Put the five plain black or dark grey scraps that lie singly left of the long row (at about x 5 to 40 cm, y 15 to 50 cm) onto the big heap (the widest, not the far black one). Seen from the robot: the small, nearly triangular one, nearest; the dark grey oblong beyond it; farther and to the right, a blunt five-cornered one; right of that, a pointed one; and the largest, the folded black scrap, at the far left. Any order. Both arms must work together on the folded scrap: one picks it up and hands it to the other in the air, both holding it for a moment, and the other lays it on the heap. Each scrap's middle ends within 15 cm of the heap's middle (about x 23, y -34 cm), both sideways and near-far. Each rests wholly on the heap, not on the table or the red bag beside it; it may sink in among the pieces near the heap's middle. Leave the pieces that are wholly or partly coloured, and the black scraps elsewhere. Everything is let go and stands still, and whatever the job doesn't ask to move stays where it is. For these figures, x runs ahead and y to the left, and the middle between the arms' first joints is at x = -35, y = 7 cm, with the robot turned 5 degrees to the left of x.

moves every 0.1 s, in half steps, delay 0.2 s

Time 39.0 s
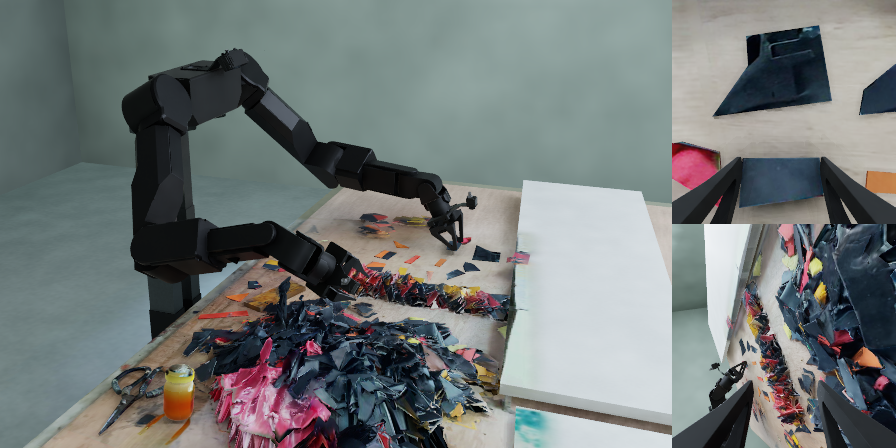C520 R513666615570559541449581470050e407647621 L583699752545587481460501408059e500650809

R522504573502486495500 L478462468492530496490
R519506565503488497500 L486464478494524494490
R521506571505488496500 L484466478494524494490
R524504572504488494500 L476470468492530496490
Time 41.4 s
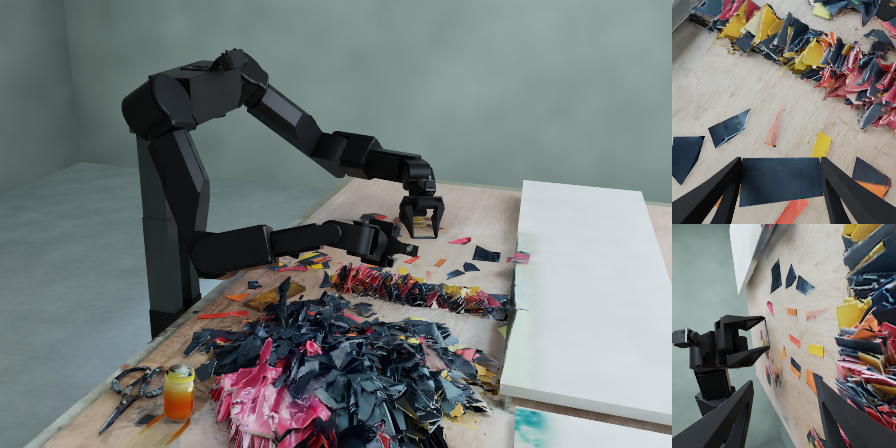C520 R537672685553539575480592466050e434661645 L556680721504571430401494489059e505643812

R533508561501490496500 L480482463494528496490
R530508553502490499500 L487482464494524496490
R527504552504490499500 L492482467494520496490
R526506537501494497500 L492484473496518495490
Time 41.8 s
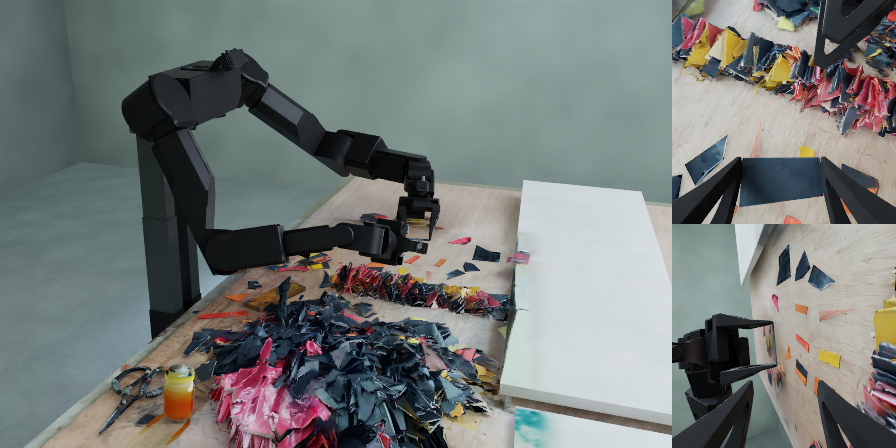C520 R542674695549537579485593466050e440661650 L551679714492568427400495506059e508640807

R524508536502494499500 L492486473497516497490
R519504536502494499500 L492482473497514497490
R518502527499496498500 L498482477496512495490
R516500522 L500484481496510495490
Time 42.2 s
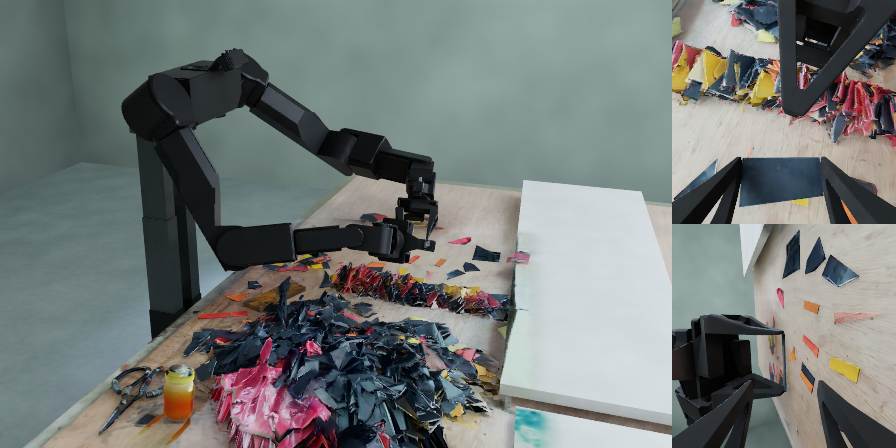C520 R545676703546534582488594468050e445661655 L548678710484566427402496518059e510638802

R515500518500496500500 L501486485497508497490
R515498518 L498486484499508496490
R515498518499496498500 L500484483499508496490
R513498519 L500482481499510496490
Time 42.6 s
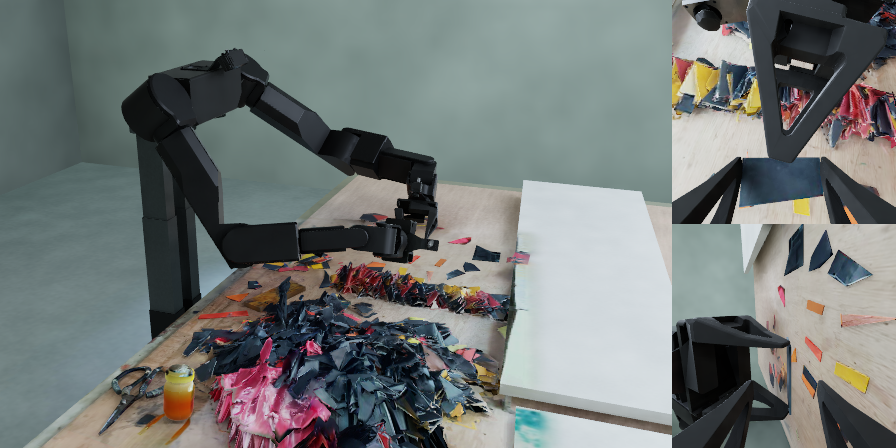C520 R547677706544534583489594468050e448660657 L547678708481565426403498523059e511637799

R512500517 L502482482497508497490
R510498511 L504484488
R509494507 L504486492
R508492505 L504486494
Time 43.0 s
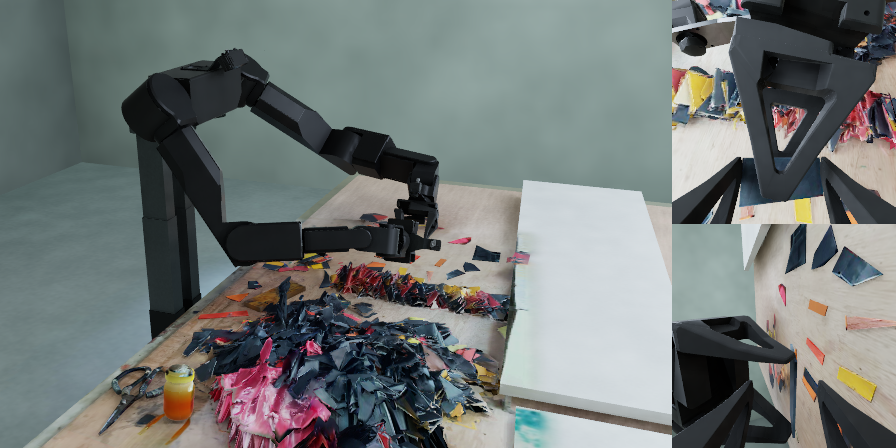C520 R548678709543533584490594468050e449660658 L546678706478564427404498528059e512636797

R508492505 L504484492
R508492505 L504484494
R508492505 L502486493
R506492504 L499492496
R503498501 L497496497
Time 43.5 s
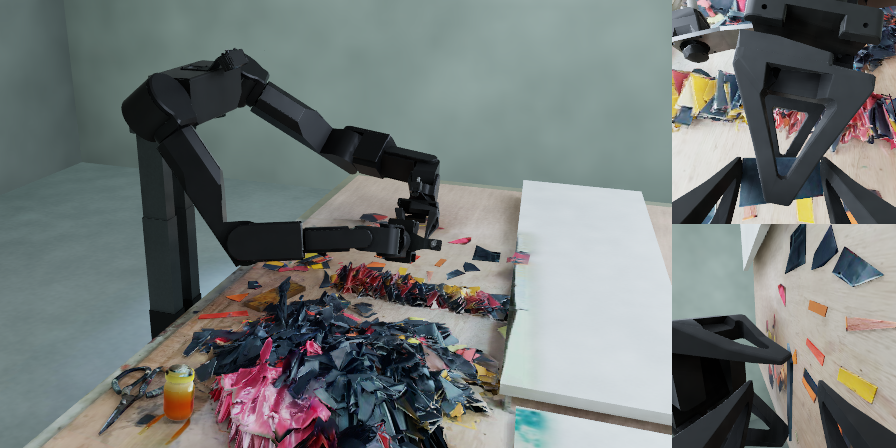C520 R548678709543534584490594467050e450659659 L547677706478564427404499528059e512635796

L497498497
hold
hold
hold
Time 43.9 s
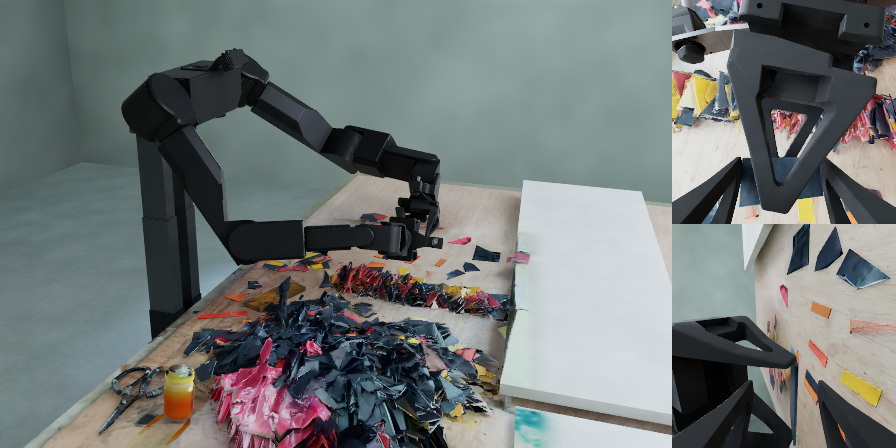C520 R549677709543534584491594467050e450659659 L547677706478564427404499528059e513635796

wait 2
R500500500502500499460
R500500500502500499460
R500500500503500501464
R500498500500500500484
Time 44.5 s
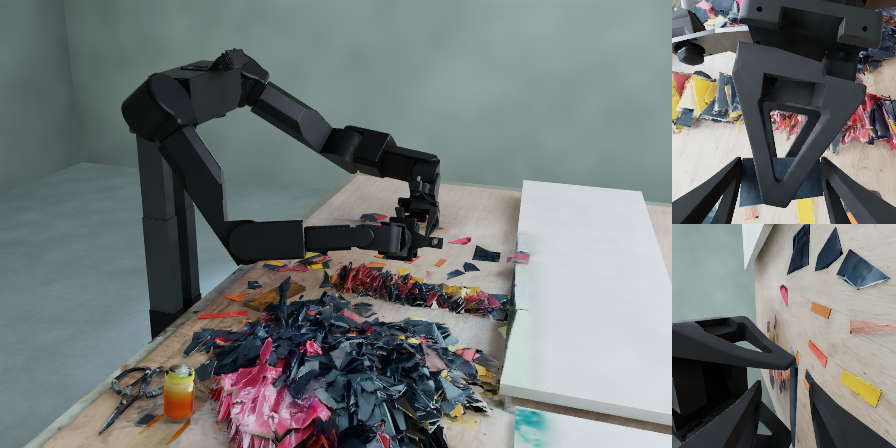C520 R549677709543534584491594467027e450659659 L547676706478564426404499528059e513635796

R501496502
R501494502
R501496502
R501496502
hold
R501496502 L502500499500500500518
R501496502 L502498499500500500518
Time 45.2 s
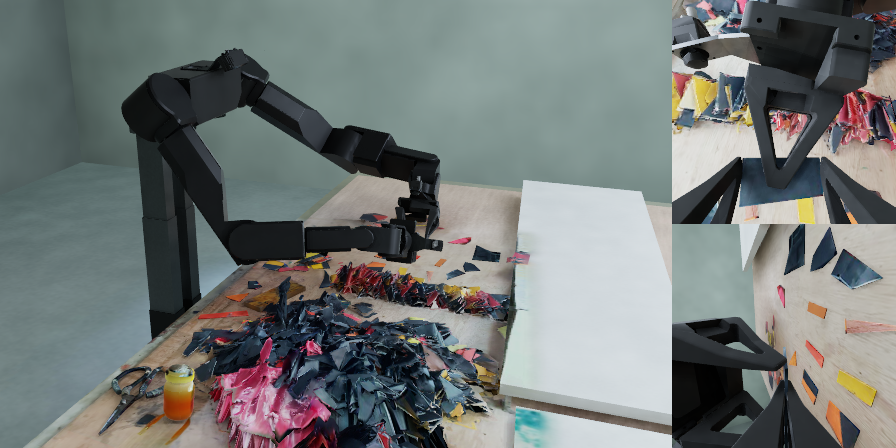C520 R549678709543534584490594467001e450659659 L547676706478564426404499528059e513635796

L500500500502500499516
hold
hold
hold
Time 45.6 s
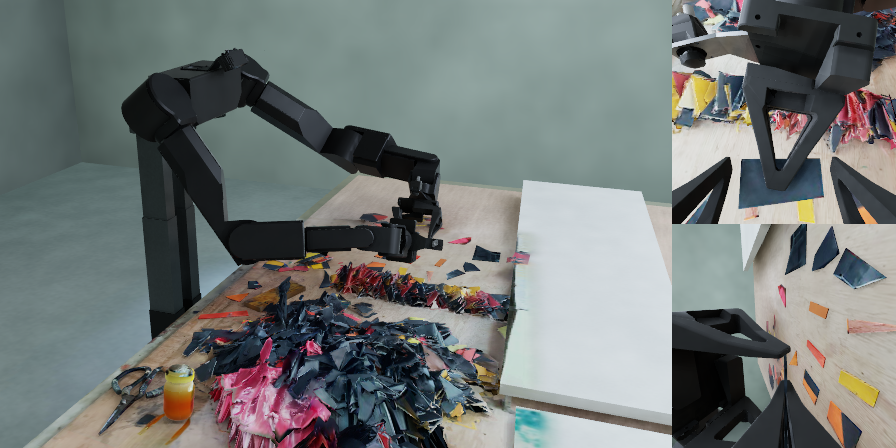C520 R549678709543534584490594467001e450659659 L547676706478564427404499529076e513635796

hold
L501498504500494500521
L504494505498488501521
R495494485 L505486513497480499512
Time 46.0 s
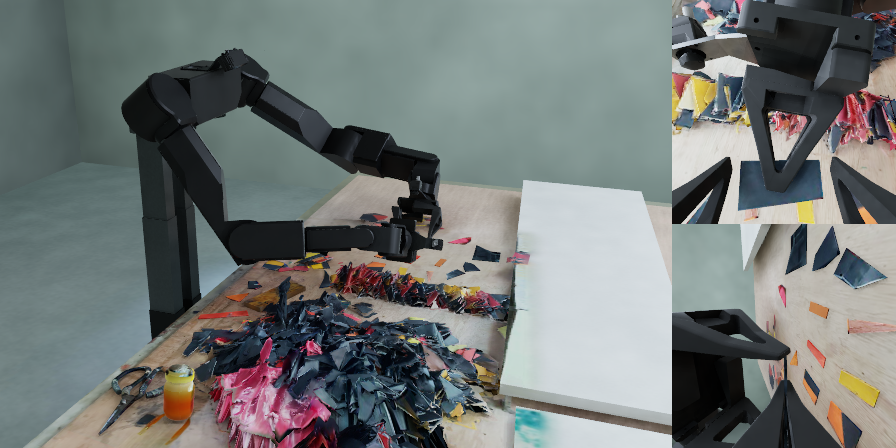C520 R549678709543534584490594467001e450659659 L547676705478564427404499529076e513635796

R488486472 L508494529497472499500
R481482447499506503500 L513490536497472497500
R477484419499512503500 L516480532495472498500
R481492430498512501500 L511478519494482496500
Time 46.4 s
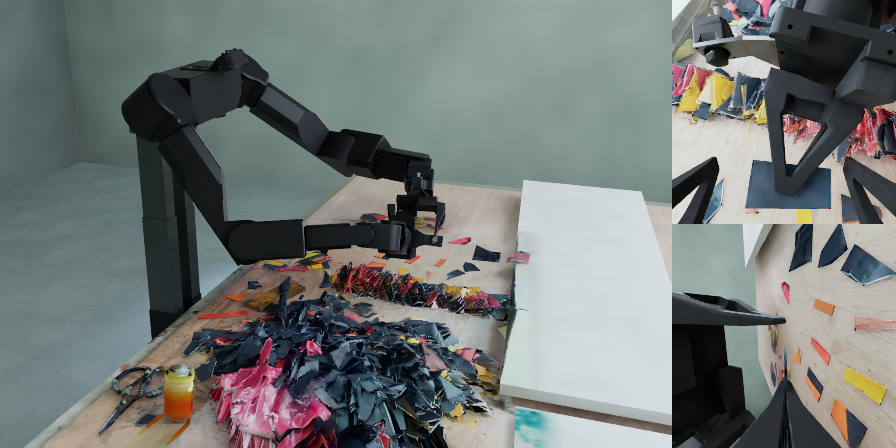C520 R548675709542534584490594467000e450659658 L548674706490564424401500513096e509639802

R475506437498514505500 L511488517497488497500
R469508439499516509500 L519498518499484498500
R468500424500518506500 L525500523499480498500
R477502430498514505500 L517504524499486498500
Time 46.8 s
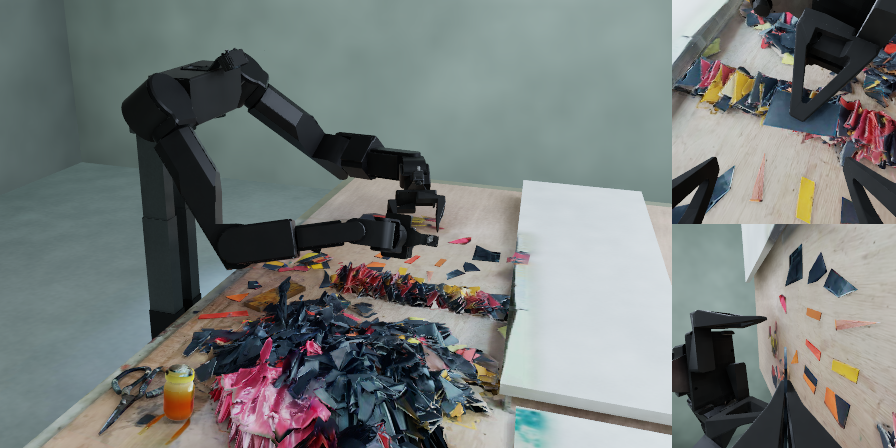C520 R546671697548535580486593467001e445659652 L551671708501561421400501500096e506643807

R478504433498514505500 L518506521499486498500
R474504435498516507500 L526510520501480497500
R471504419498520507500 L526510518499478498500
R474508429498516505500 L516508515499486498500
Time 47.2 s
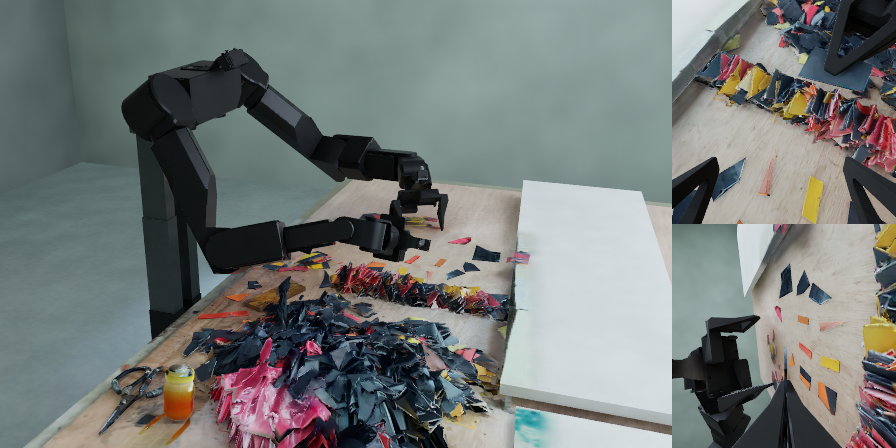C520 R543669686555538575481593468001e439659647 L554671709510561421401502489096e504645808

R476508434498514505500 L513510512497488499500
R474508435500516506500 L521510511497482499500
R472508417498520507500 L522514513499480498500
R475512430498516507500 L511512507499488498500
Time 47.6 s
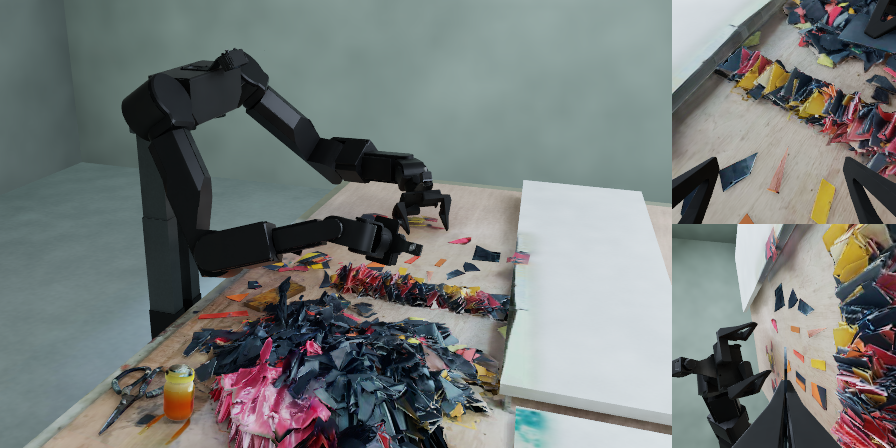C520 R540667674561540568475592469001e434659643 L558673711519559422402503478096e502647809

R474510435498514507500 L509508501497488499500
R474508433498516507500 L516510503497482499500
R471510413496520508500 L514516503496480499500
R475512430498516507500 L508514504498488501500
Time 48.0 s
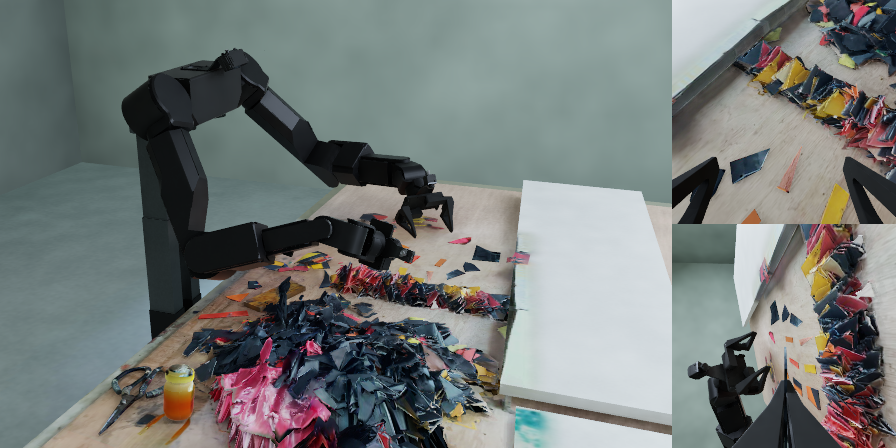C520 R537666663567542562469591471001e430658639 L561675712528559424405503468096e500650809

R477512436498514507500 L508514504498488501500
R474512433498516507500 L518512504497482499500
R469512413499520509500 L514518503497480499500
R472512429498516507500 L505516502500488500500
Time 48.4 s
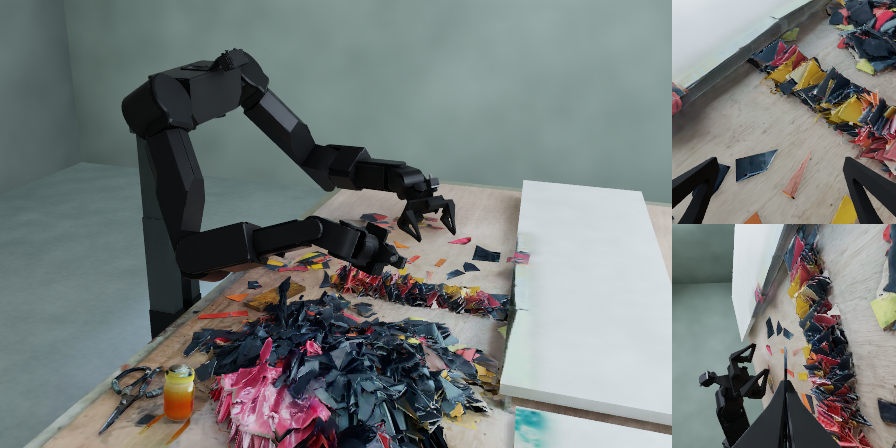C520 R535666651571545554464589473001e426657635 L564677712536557427409503458096e498652808

R476514434498514507500 L505514502498488501500
R475518430499516509500 L517512507497482499500
R470516411499522509500 L514520503497482499500
R473516427498518507500 L505518502498488501500
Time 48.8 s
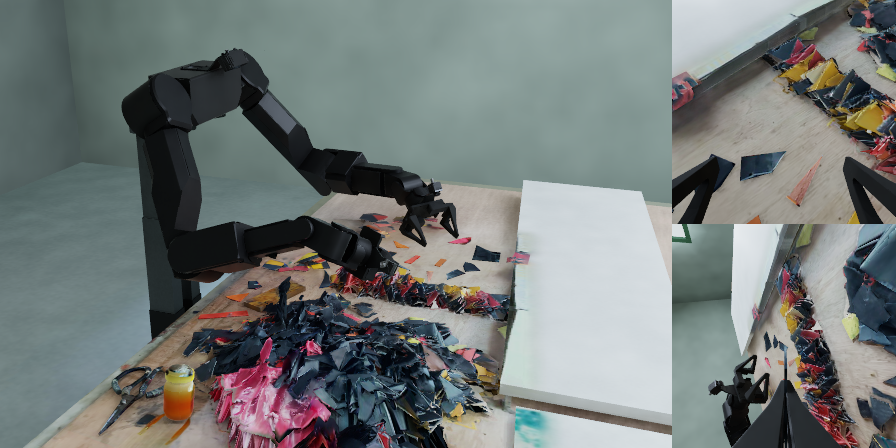C520 R532664640575547547460588476001e423656632 L567679712544556430415503448096e496655806

R475522430499516509500 L508520504498486501500
R473526425500518511500 L516520509499480498500
R470524405500522511500 L511526507498480501500
R474518422499518509500 L503522503499488503500
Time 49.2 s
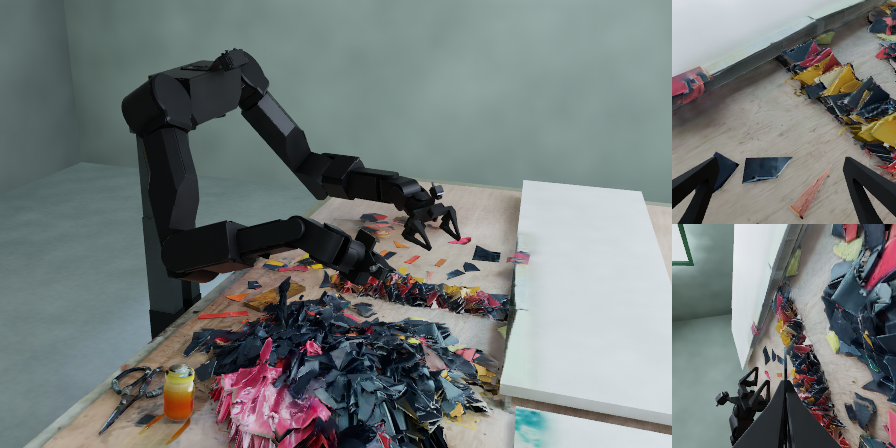C520 R530664628578549539456587479001e420654629 L569681711552554434420503440096e494658803

R475518426499518509500 L507522508500486500500
R477514423499518509500 L517524513500480500500
R472512404497522510500 L512534509499480503500
R477506419498518507500 L506530504499486503500
